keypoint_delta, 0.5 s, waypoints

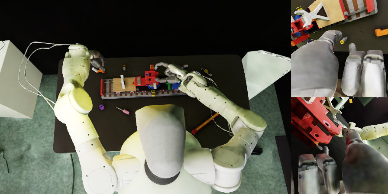R 48 1106 505, -94 35 -6, 6 -2 -100, 52, tips -37 -65 203, -33 -125 202, -15 -76 99, 4 -80 92, 22 -87 79. L -258 1142 566, 37 86 -35, -21 44 87, 31, tips -35 84 195, -33 123 194, -12 79 97, 5 80 91, 24 86 80. Camera 1301, -1 95 32, 100 1 0

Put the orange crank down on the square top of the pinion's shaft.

R500500500500500504500500495t500500500i500501500m500500500r500500500 L536562508390512572379548551i500500500m500500500
